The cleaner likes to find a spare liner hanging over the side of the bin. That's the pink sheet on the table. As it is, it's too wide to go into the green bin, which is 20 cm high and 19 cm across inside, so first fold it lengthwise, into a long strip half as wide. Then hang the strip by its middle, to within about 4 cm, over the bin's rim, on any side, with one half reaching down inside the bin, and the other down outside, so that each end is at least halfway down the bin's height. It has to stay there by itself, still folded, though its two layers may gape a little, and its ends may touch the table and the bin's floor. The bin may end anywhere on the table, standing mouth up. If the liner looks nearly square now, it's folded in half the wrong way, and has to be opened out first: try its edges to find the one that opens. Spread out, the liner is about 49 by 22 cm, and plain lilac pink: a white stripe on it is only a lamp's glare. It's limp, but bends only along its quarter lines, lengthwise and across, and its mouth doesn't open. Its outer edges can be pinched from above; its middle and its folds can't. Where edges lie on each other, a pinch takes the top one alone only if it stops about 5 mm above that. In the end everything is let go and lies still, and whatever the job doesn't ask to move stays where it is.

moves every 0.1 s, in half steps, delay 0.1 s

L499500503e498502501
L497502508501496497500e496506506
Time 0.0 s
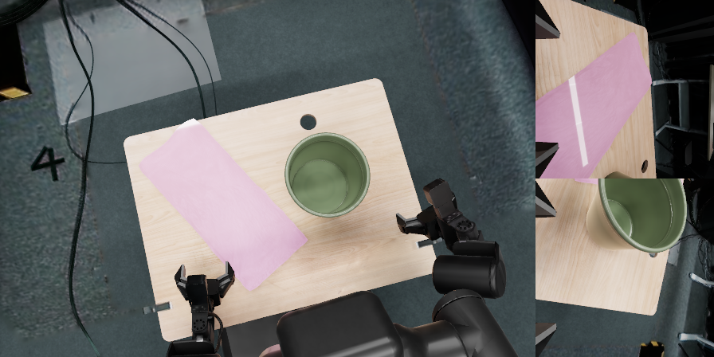C579 R592811293471582550586500551107e607765186 L461837260496558582600498506107e469759143

L496506515499492494500e492510512
L497510523500488489500e486516519
L496512530499484487500e483520525
L495518533496482486500e479524531
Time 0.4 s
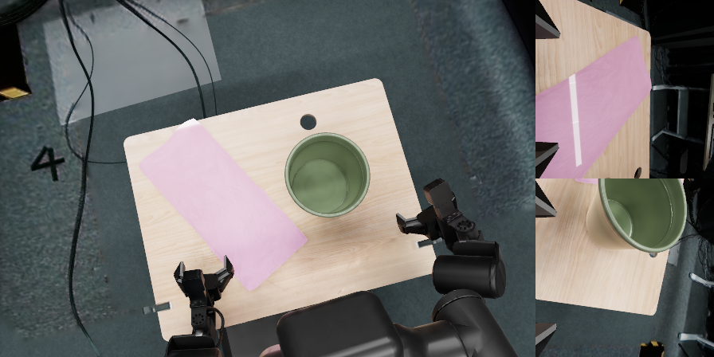C579 R592811293471582550586500551107e607765186 L460838263493558581599492514107e467761146

L494520537495482485500e475526537
L495524539493482483500e471526543
L498528540490480482500e469526548
L501530539485480480500e467526554
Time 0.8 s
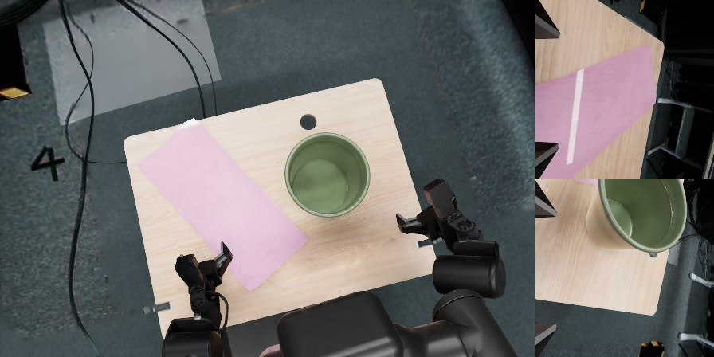C579 R592811293471582550586500551107e607765186 L458843270488563577594481530107e462766154

L504532535483482481500e466524556
L504530533481484482500e463520560
L507532525477486482500e462518562
L506528524474488485500e462514564
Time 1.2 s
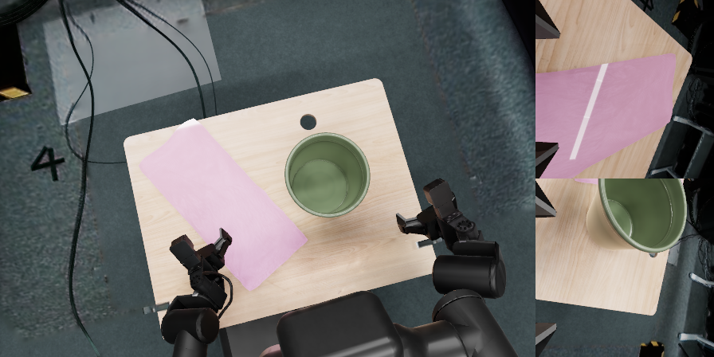C579 R592811293471582550586500551107e607765186 L459850276488575565584473546107e455771165

L507526517472490486500e461510565
L506520513471492489500e461506565
L502514506469494489500e462502562
L502508504470496491500e463498562
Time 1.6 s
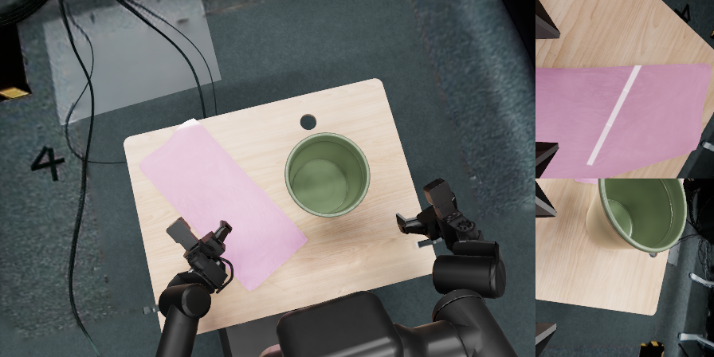C579 R592811293471582550586500551107e607765186 L460856278493589546577476559107e447772178

L496502500469496494500e465494559
L494496496469498494500e466492556
L489490496472500495500e468488551
L487486495475500498500e472488545
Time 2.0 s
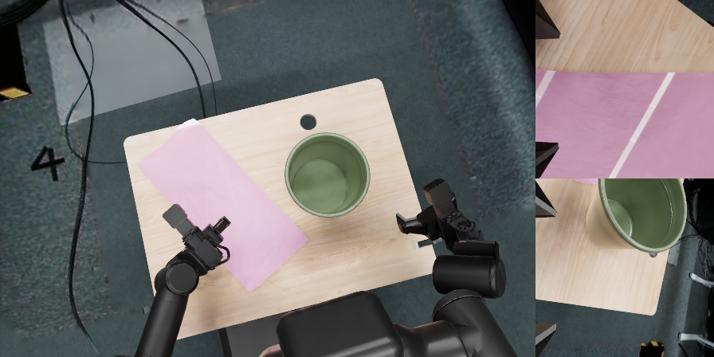C579 R592811293471582550586500551107e607765186 L460856276498597523574486566107e440771189

L487484495478500499500e474486540
L486484493480502498500e478486534
L486484493484502498500e481488528
L488486497487502499500e485490522
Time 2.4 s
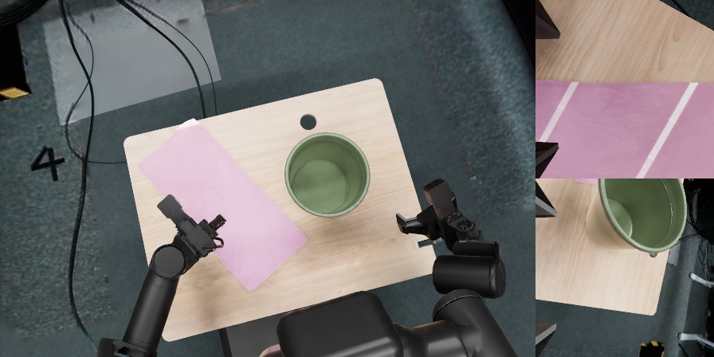C579 R592811293471582550586500551107e607765186 L458853275500600507573495568107e435769197

L491490495489502500500e488492518
L495494498e493494509
L497498497e497498503
hold
